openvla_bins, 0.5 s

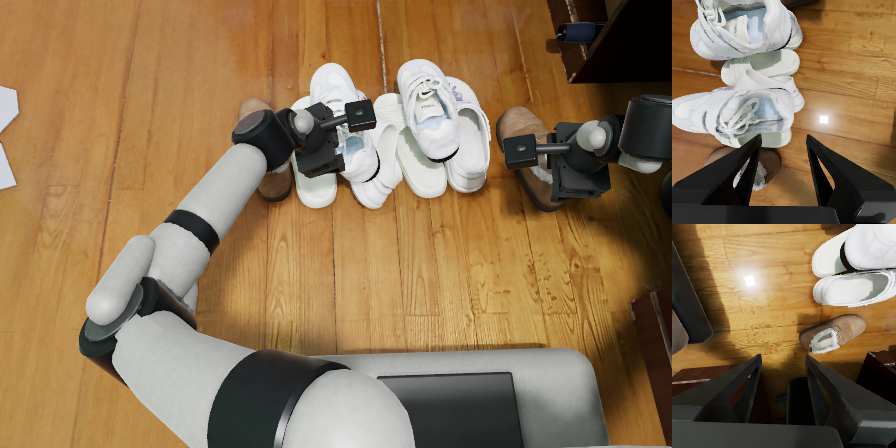R 341 -65 795, -2 33 94, 5 -94 33, 53. L -1 -121 884, 43 17 88, 20 94 -28, 55. Camera 977, 1 -39 -92

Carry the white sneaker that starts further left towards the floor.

128 128 128 128 128 128 153 127 129 128 129 129 125 159
